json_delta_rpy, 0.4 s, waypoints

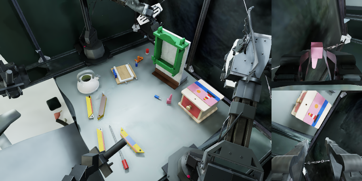R 188 -325 359, 37 26 -89, 72 52 46, 30. L 359 309 253, 64 50 -58, -76 35 -54, 21. Camera -311 -529 794, 35 55 -76, 84 -55 -1

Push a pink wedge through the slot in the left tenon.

{"right": {"position": {"x": -0.2, "y": 0.1, "z": 0.0}, "grip": 0.49}, "left": {"position": {"x": -4.7, "y": -15.0, "z": 50.2}, "rotation": {"roll": 21.6, "pitch": 3.4, "yaw": -18.5}, "grip": 0.00}}
